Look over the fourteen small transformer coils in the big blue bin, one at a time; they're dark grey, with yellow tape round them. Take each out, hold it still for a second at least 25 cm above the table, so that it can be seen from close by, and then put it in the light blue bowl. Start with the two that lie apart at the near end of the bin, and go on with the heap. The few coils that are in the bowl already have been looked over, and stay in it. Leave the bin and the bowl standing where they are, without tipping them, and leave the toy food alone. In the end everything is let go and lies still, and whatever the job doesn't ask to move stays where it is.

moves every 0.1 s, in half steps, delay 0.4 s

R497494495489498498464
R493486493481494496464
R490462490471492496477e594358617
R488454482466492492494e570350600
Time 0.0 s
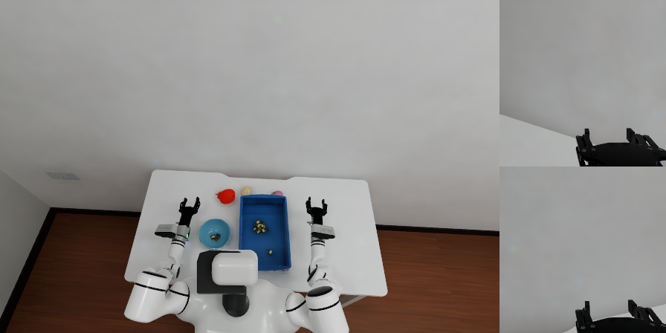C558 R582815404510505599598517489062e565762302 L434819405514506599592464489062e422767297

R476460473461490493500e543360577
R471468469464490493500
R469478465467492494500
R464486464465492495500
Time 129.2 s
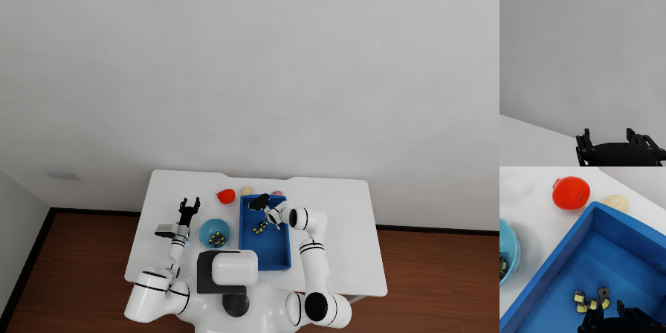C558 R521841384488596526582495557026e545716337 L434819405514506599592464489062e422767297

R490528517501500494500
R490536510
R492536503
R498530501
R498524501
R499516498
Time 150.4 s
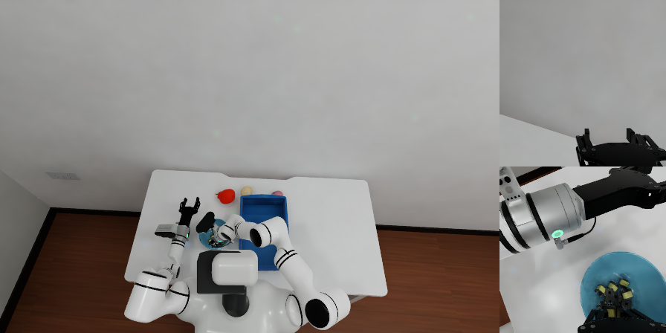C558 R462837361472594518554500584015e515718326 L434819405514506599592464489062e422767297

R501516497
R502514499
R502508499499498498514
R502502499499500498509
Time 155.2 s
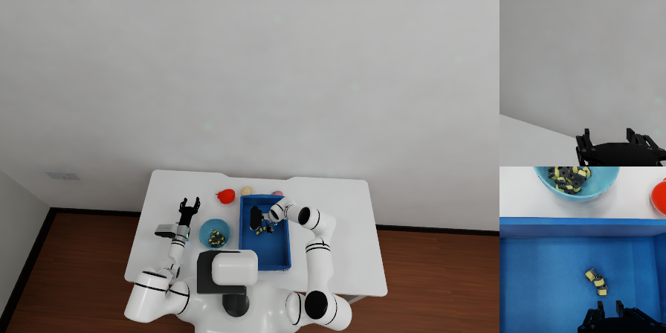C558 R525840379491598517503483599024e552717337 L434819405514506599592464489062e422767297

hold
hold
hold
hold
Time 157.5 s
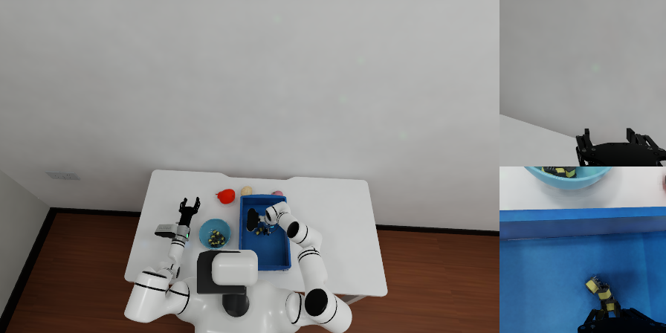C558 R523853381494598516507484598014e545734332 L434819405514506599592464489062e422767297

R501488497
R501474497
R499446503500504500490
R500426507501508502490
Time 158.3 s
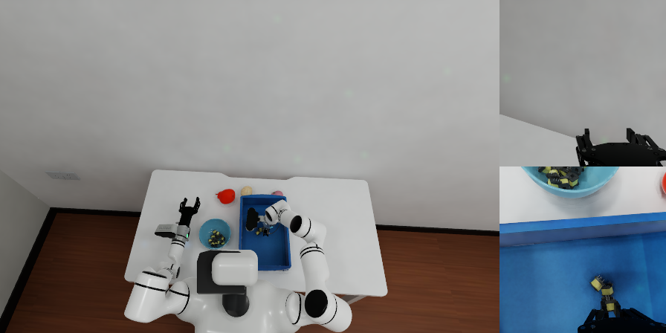C558 R522847378493599514511487598014e547725335 L434819405514506599592464489062e422767297

R462386490498534504490
R458388488495532503490
R453390484495532503490
R447392483498534504490
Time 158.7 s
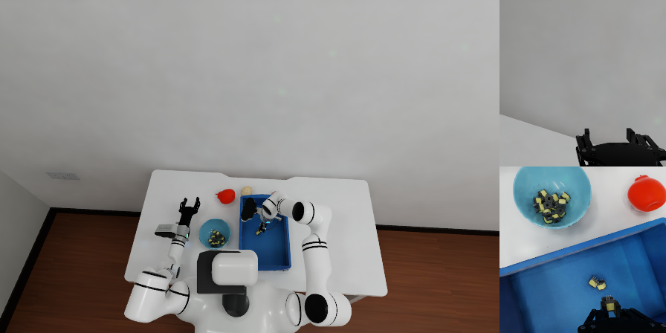C558 R517824375494599512536491593014e545701337 L434819405514506599592464489062e422767297

R453410484496534505490
R456424489496532505490
R467442491496532505490
R468452493496530505490
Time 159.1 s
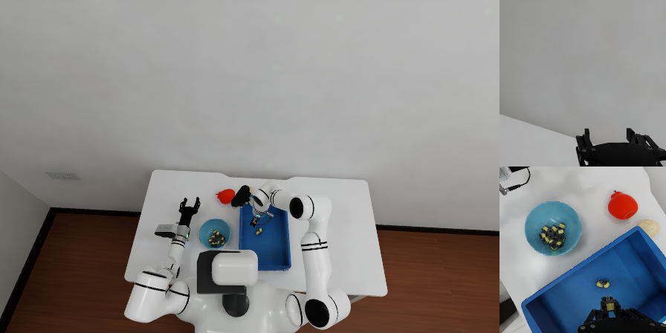C558 R508803370495599509559496580014e541686333 L434819405514506599592464489062e422767297

R483472497498518501490
R492488503
hold
hold
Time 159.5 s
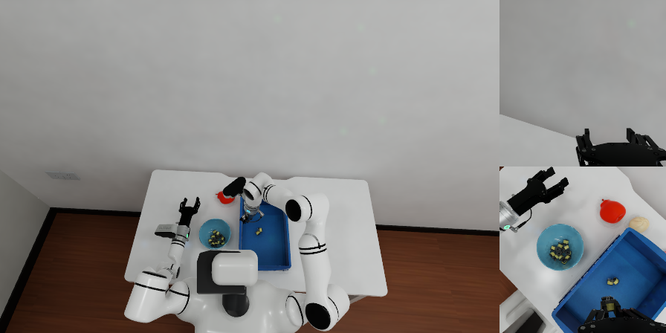C558 R502792367494600507575500566014e537678330 L434819405514506599592464489062e422767297

hold
hold
hold
hold
hold
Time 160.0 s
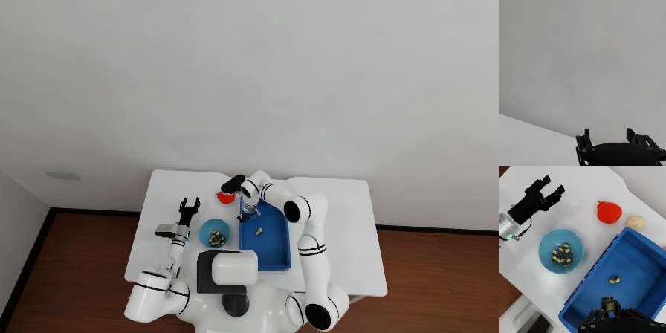C558 R500789367494600507578501562014e536677329 L434819405514506599592464489062e422767297

hold
hold
hold
hold
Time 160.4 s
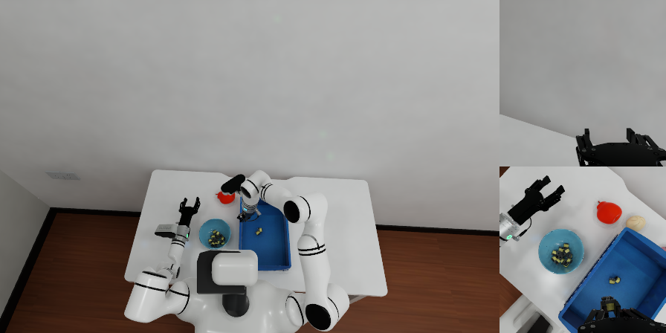C558 R500789367494600507578500562014e536677329 L434819405514506599592464489062e422767297

hold
hold
hold
R488514501506496505490
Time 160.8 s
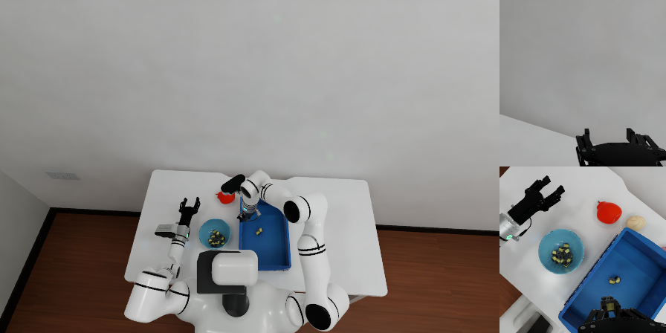C558 R500789367494600507578500562014e536677329 L434819405514506599592464489062e422767297

R475530502510492510490
R465544502510490510490
R459556504508492509490
R469550497506492505490
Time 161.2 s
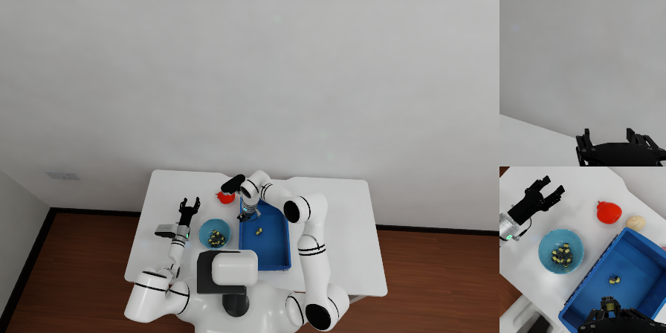C558 R500790368493599508578501562014e536677329 L434819405514506599592464489062e422767297

R470550499506492505490
R463556503506494505490
R460564501506494505490
R472546498503494505490
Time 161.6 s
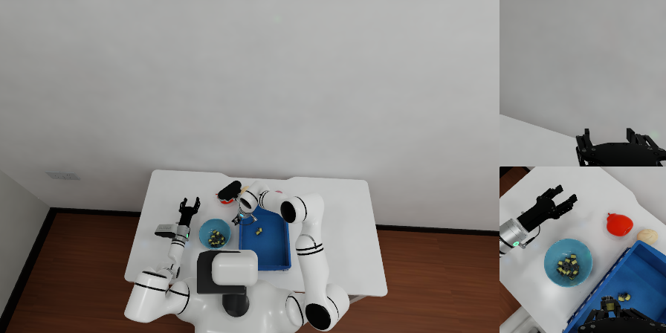C558 R492798369485598514574501567014e534681330 L434819405514506599592464489062e422767297

R473546496503494505490
R466556504507494507490
R463566499507492507490
R476548497502494503490
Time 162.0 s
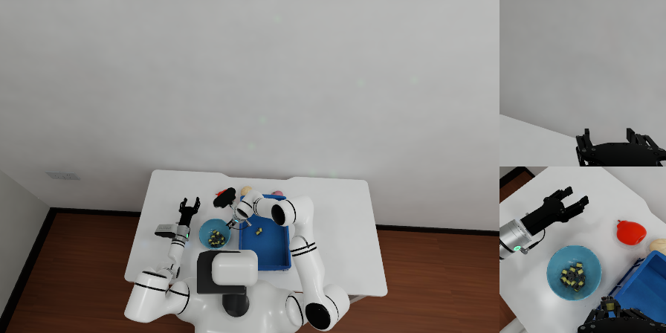C558 R485808369481596518571501570014e528688331 L434819405514506599592464489062e422767297

R476548497502496503490
R469558504507496507490
R466570499507492507490
R477550494503494505490
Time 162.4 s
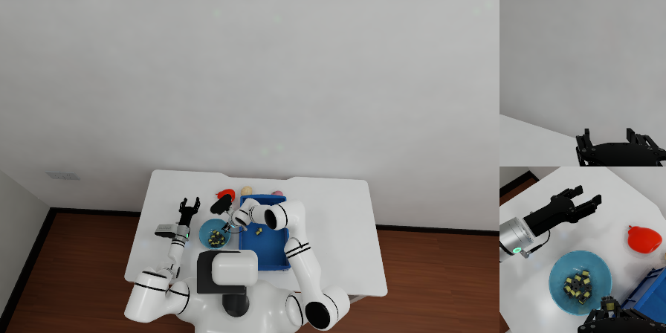C558 R479818371475594522568501573014e524697332 L434819405514506599592464489062e422767297

R482544495503494505490
R482546502507494507490
R484548499506494508490
R490530492502496503490
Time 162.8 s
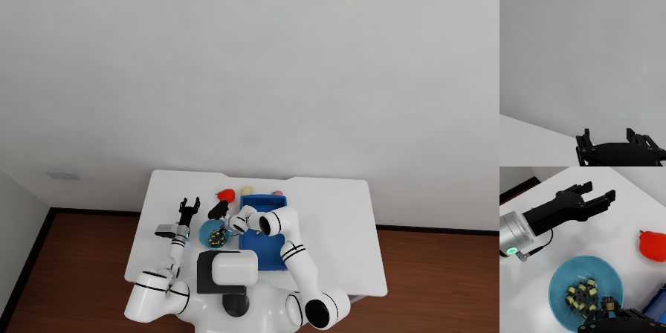C558 R473829372471592525566500575014e521708331 L434819405514506599592464489062e422767297

R492522496
R489522502
R493526497
R497524495
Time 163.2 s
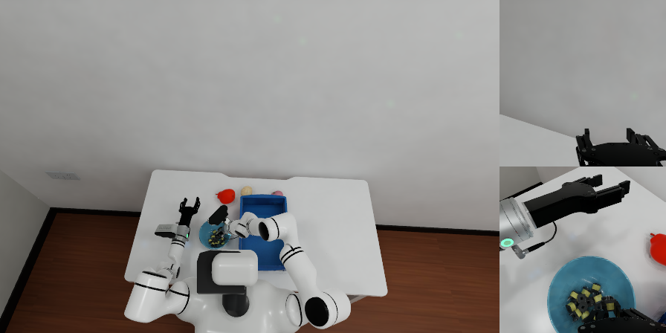C558 R470837372466590528563500578014e521717330 L434819405514506599592464489062e422767297

R497514495
R498512497
R496514498
R498518497
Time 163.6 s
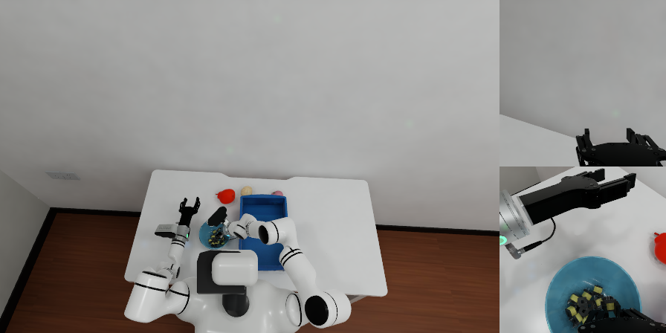C558 R468840373466590528563499578014e521722329 L434819405514506599592464489062e422767297

R497518495
R498512497498500501514
R499506496498500501507
R501502497
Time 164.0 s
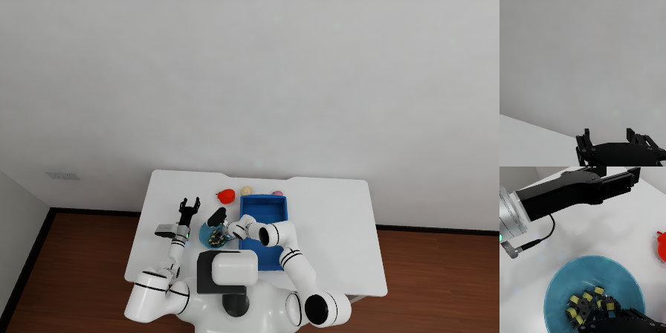C558 R467843374466589528563499578014e522726328 L434819405514506599592464489062e422767297

hold
hold
hold
hold
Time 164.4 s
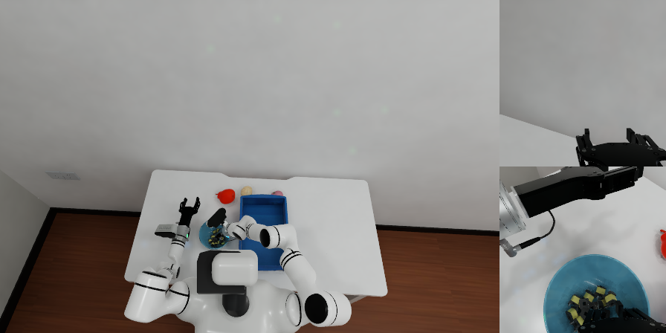C558 R467844373465590528563500578021e523729328 L434819405514506599592464489062e422767297

hold
R502494499
R503488498
R506476501
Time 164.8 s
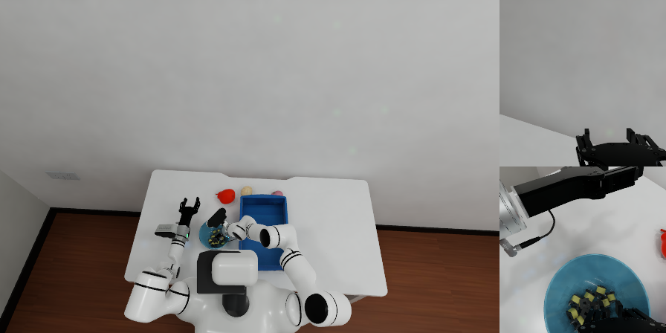C558 R467844373465590528563500578021e523728328 L434819405514506599592464489062e422767297

R508468502
R514462503502500499509
R518460502502500499509
R521460503501502502506
R527462504499506503500
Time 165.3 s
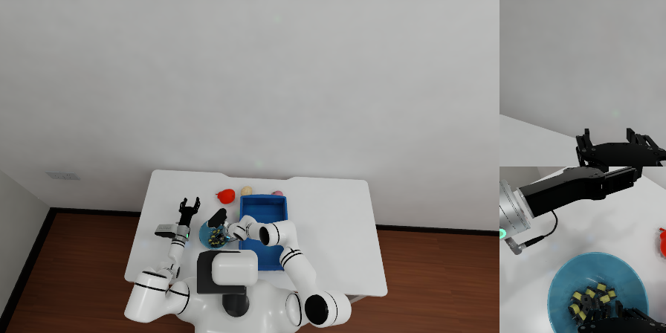C558 R468842372465590527563501578021e522724329 L434819405514506599592464489062e422767297

R531466506497522502500
R532470505494534502500
R530474501494536502500
R534478504492538503500
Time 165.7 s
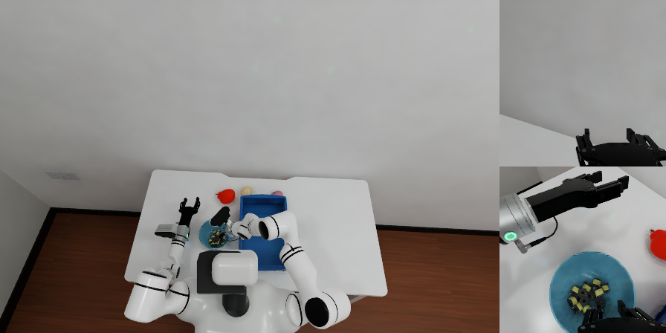C558 R472835371466590527564501577029e521713331 L434819405514506599592464489062e422767297

R536482502492538503500
R539484505492538503500
R538488503492536503500
R541490503491538501500
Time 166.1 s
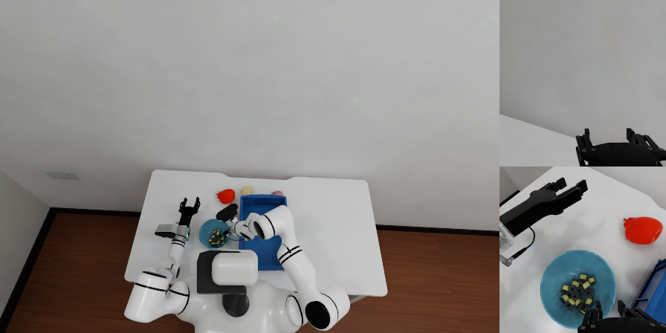C558 R480830370472591530580506559029e517705329 L434819405514506599592464489062e422767297

R543496502491538501500
R542498505492538503500
R543502502491538501500
R543504502491538501500
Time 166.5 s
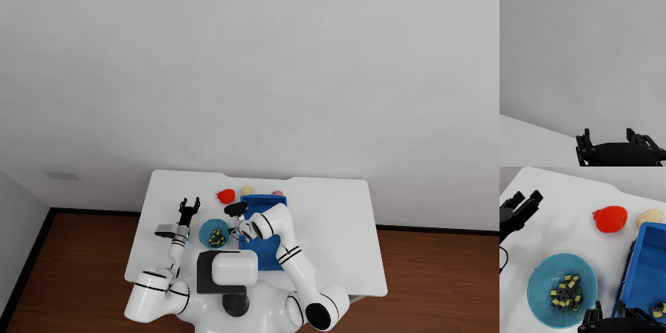C558 R488828370478593531594511534029e516701328 L434819405514506599592464489062e422767297

R541508503492538503500
R542510505492540503500
R541516503491540501500
R538518503491538501500
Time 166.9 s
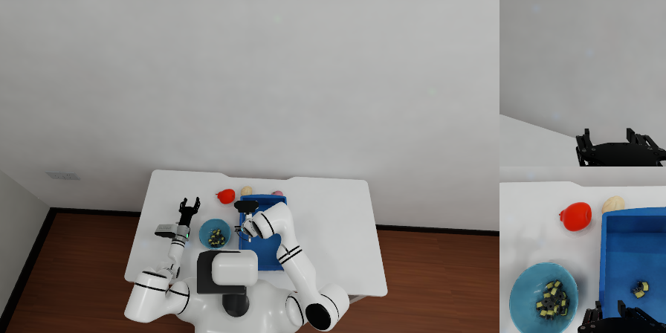C558 R498828371487595529599513502029e516699328 L434819405514506599592464489062e422767297

R536524500489538502500
R533526499489536502500
R521520498494522502500
R513518498494520502500
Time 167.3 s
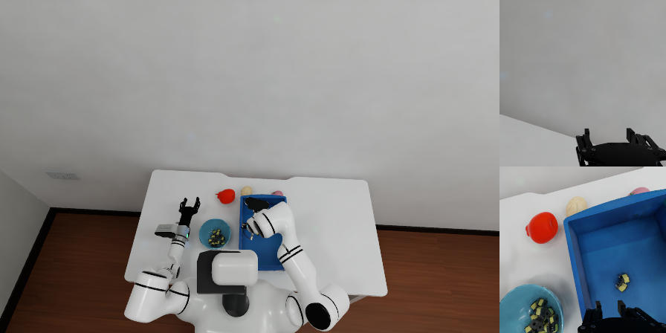C558 R505830372493596527596514477029e517701329 L434819405514506599592464489062e422767297

R513520501494526502500
R513520501494524502500
R507514495496512501500
R505512497496514501500
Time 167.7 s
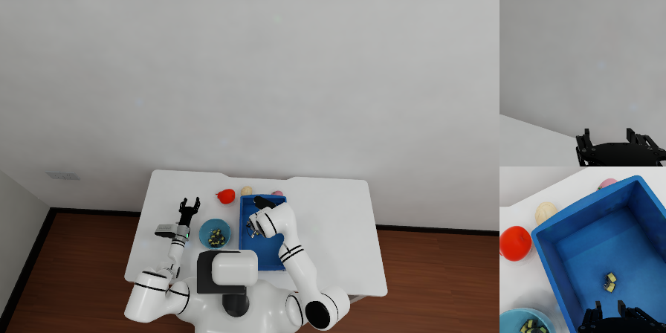C558 R510834372497597523589514456029e519705330 L434819405514506599592464489062e422767297

R504514499496520501500
R504516499496522501500
R503516498494520502500
R502516496494520502500
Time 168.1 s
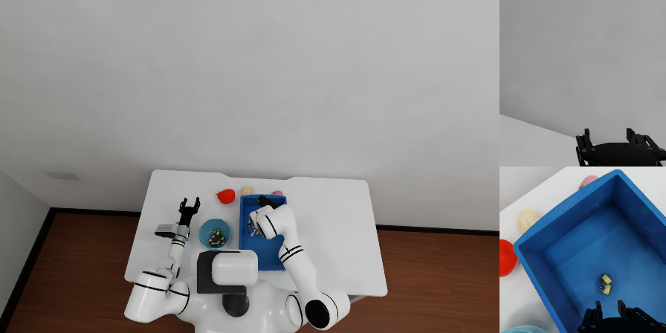C558 R512837373499598520581513443029e519708330 L434819405514506599592464489062e422767297

R501510497496512501500
R499506496
hold
hold
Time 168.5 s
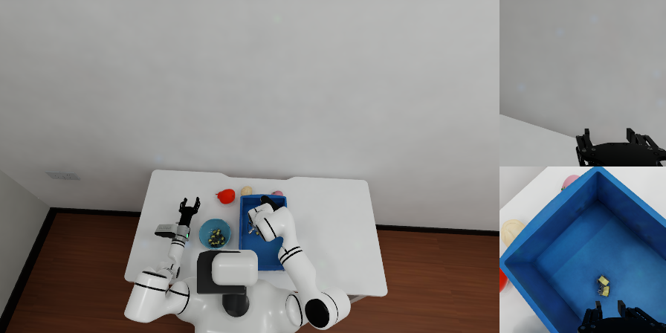C558 R513839373501599517571511431029e519712330 L434819405514506599592464489062e422767297

hold
hold
hold
hold
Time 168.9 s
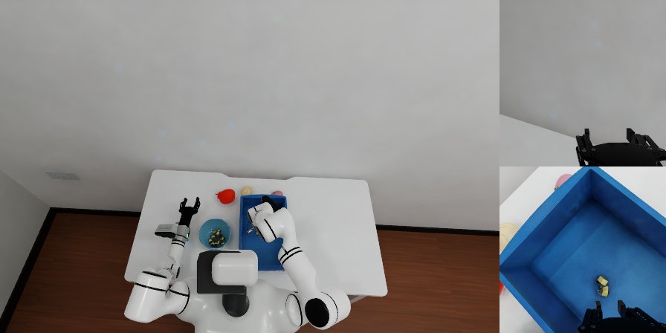C558 R513840373501599516569511429029e520715330 L434819405514506599592464489062e422767297

hold
R503518505
R506534508
R506526501
R502524499
R501526504
R500528500
R501524497
R502514499
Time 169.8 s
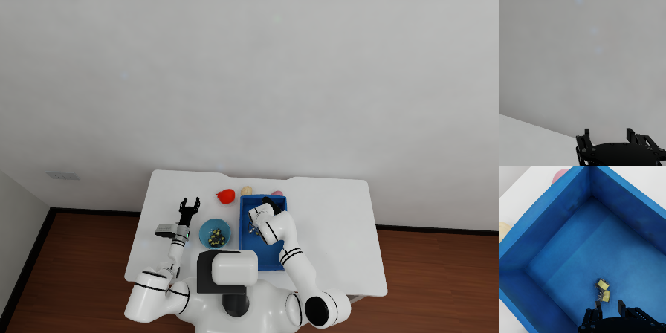C558 R514845375501599516569511429029e521721330 L434819405514506599592464489062e422767297

R502512499
R501512502
R500514500
R500516500
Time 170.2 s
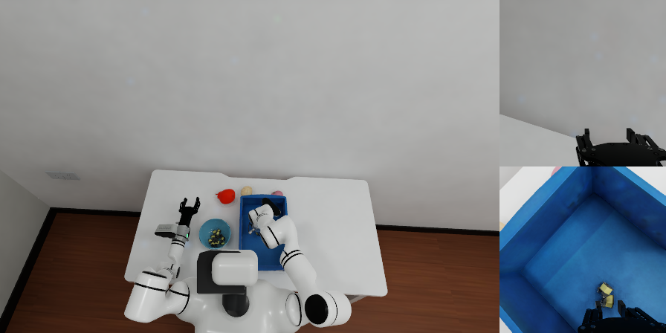C558 R514849375501599516569511429029e523726329 L434819405514506599592464489062e422767297

R501514502
R502508499500502500470
R502504499500502500470
R500500500500500500484
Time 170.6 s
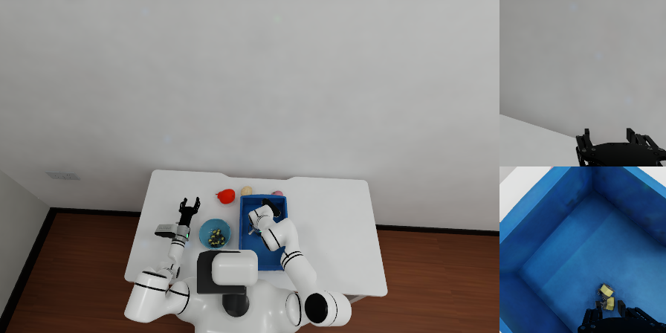C558 R514852376501599516569511429029e524730328 L434819405514506599592464489062e422767297

R500500500500500500484e508498504
R500500500500500500484
R502500503
hold
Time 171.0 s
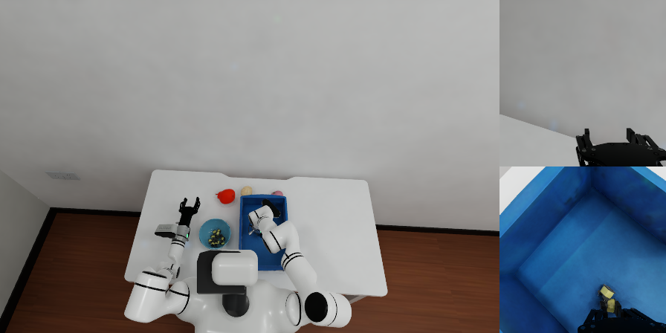C558 R514853375501599516569511428016e525733327 L434819405514506599592464489062e422767297

hold
hold
hold
R499486498
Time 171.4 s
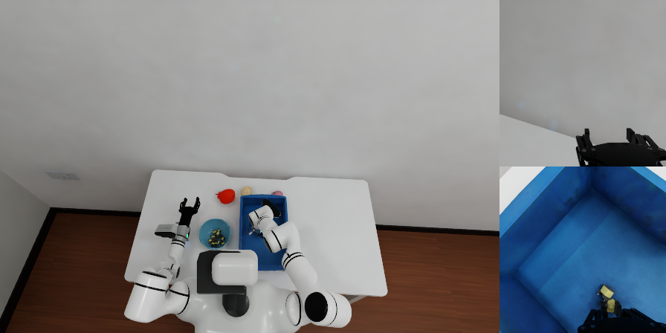C558 R514853375501599516569511428016e526733327 L434819405514506599592464489062e422767297

R501474497
R498448504502494499490
R495432506503490501490
R488410508503478501490
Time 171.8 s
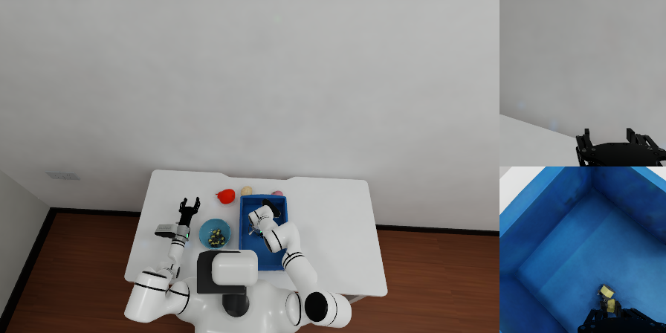C558 R514853375501599515569510428016e525731328 L434819405514506599592464489062e422767297

R486394505502468499490
R482386505502464499490
R479384502502462499490
R477386499500464500490
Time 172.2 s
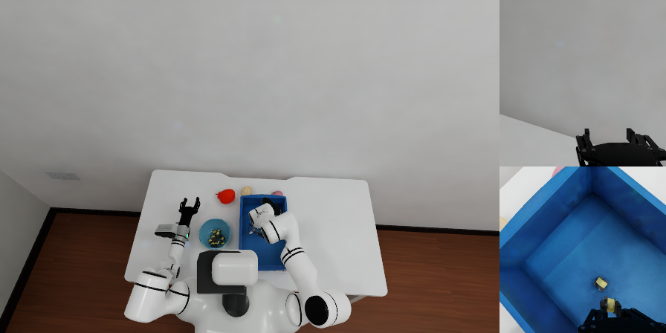C558 R514843372500599514573509432016e523717331 L434819405514506599592464489062e422767297

R474388498500464500490
R472390498500462500490
R469390494500462500490
R473406496500464500490
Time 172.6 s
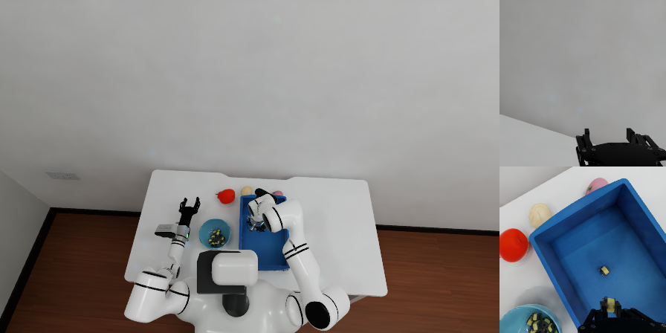C558 R509819370497599512590508457016e524694331 L434819405514506599592464489062e422767297

R476422497500464500490
R481440496499466498490
R483450500500468500490
R491472501502482499490
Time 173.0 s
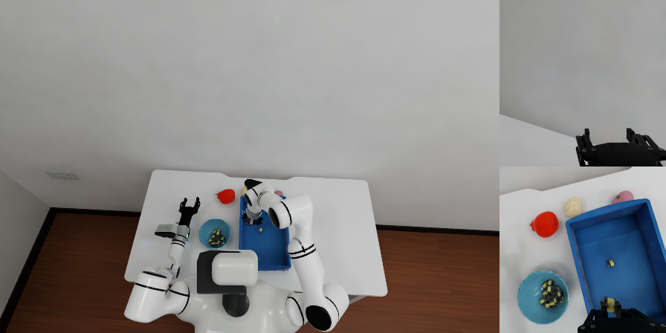C558 R504801368495599509598507480016e527681327 L434819405514506599592464489062e422767297

R498488504
R499496503e507500503
Re508502504
R502500503
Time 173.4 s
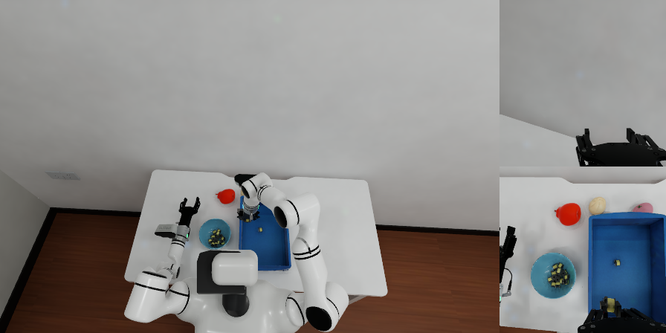C558 R501790367493600507600507503016e530675325 L434819405514506599592464489062e422767297

hold
hold
hold
hold
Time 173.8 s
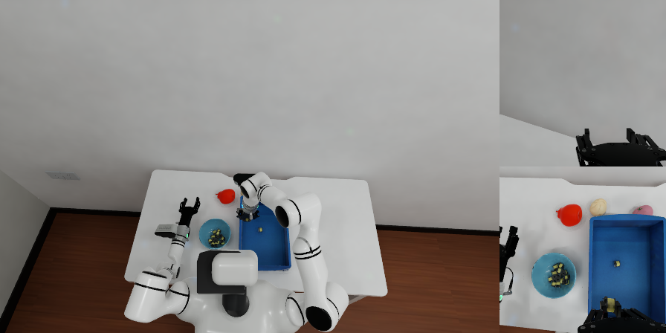C558 R500789367493600507600506504016e530674325 L434819405514506599592464489062e422767297

hold
hold
hold
hold
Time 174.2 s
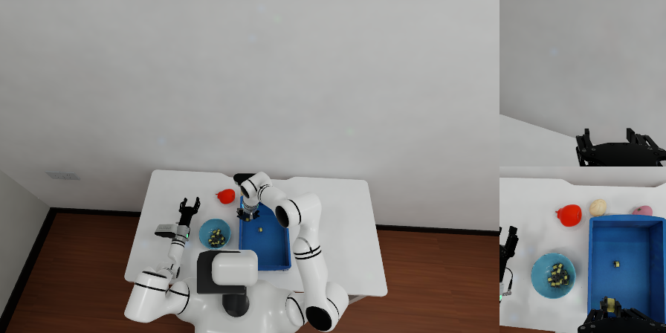C558 R501789367494600507600506504016e530674325 L434819405514506599592464489062e422767297

hold
hold
hold
hold
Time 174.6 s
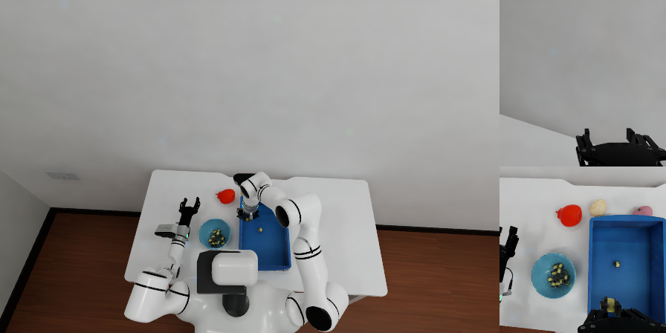C558 R501789367494600507600506504016e530674325 L434819405514506599592464489062e422767297

hold
hold
R488514501506486501490
R476528504509474503490
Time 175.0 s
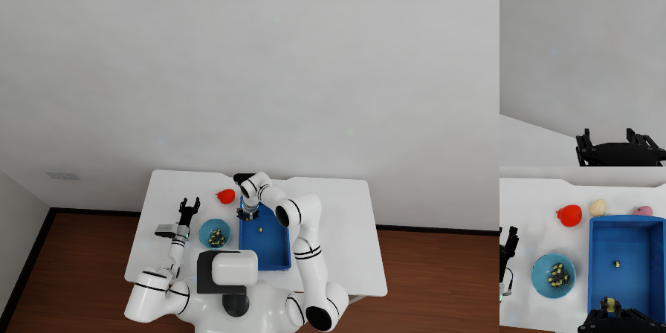C558 R501789367494600507600506504016e530674326 L434819405514506599592464489062e422767297

R466548499511470502490
R461560500511470502490
R471548493506476501490
R473548496506482501490
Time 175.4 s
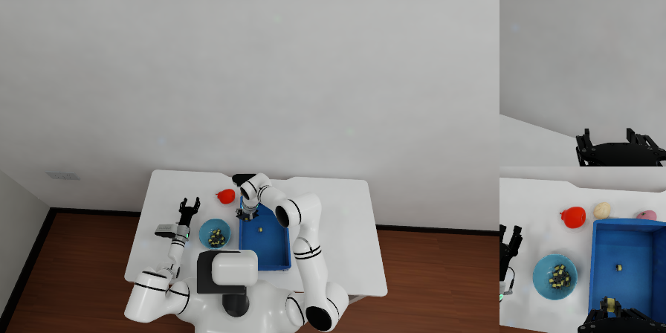C558 R498791368491599511599507514016e530676326 L434819405514506599592464489062e422767297

R467556501508480502490
R463566499507476500490
R479544497504484499490
R478544496506486501490
